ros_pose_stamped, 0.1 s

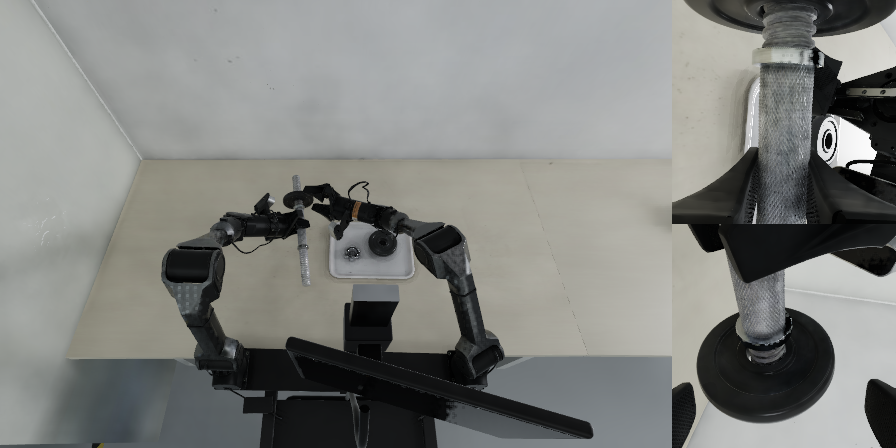R 450 103 154, 37 92 -13, -7 17 98, 97. L 374 132 129, 36 -71 -61, 5 -64 77, 24. Camera -160 38 1046, 51 0 -86, 0 -100 1
right_pose: {position: {x: 0.4500, y: 0.1032, z: 0.1545}, orientation: {x: 0.096, y: 0.746, z: 0.638, w: 0.167}}
right_gripper: {position: 0.0972}
left_pose: {position: {x: 0.3740, y: 0.1322, z: 0.1288}, orientation: {x: 0.891, y: 0.102, z: 0.157, w: 0.415}}
left_gripper: {position: 0.0238}

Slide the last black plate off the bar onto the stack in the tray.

right_pose: {position: {x: 0.4518, y: 0.1234, z: 0.1433}, orientation: {x: 0.088, y: 0.750, z: 0.637, w: 0.157}}
right_gripper: {position: 0.0981}
left_pose: {position: {x: 0.3739, y: 0.1322, z: 0.1287}, orientation: {x: 0.891, y: 0.102, z: 0.157, w: 0.415}}
left_gripper: {position: 0.0000}
